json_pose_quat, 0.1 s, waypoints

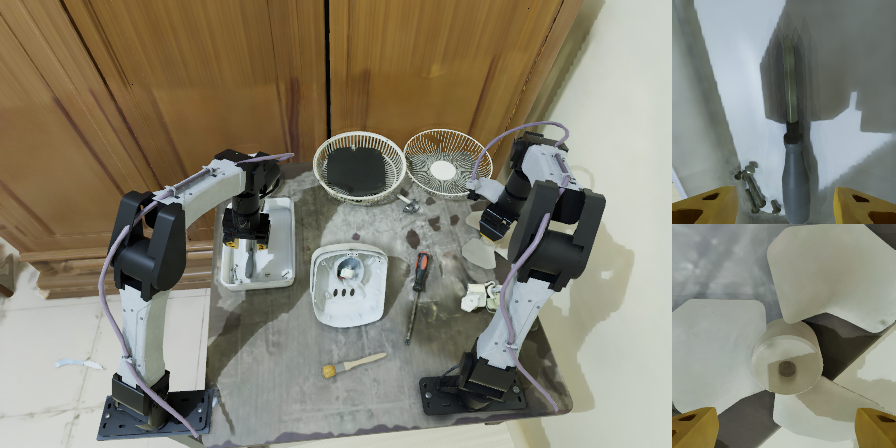R 350 -444 81, 0 0 -100, 66 -75 1, 63. L 348 146 57, -7 13 -99, -8 -99 -13, 43. Camera -177 -28 880, 57 -4 -82, -6 -100 0
{"right": {"position": [0.350, -0.444, 0.081], "rotation": [0.002, 0.935, 0.356, 0.001], "gripper": 0.063}, "left": {"position": [0.348, 0.146, 0.057], "rotation": [0.066, -0.996, 0.036, 0.039], "gripper": 0.043}}

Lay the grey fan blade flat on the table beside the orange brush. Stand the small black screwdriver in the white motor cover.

{"right": {"rotation": [0.003, 0.935, 0.355, 0.001], "gripper": 0.062}, "left": {"position": [0.351, 0.143, 0.058], "rotation": [0.059, -0.997, 0.035, 0.030], "gripper": 0.042}}
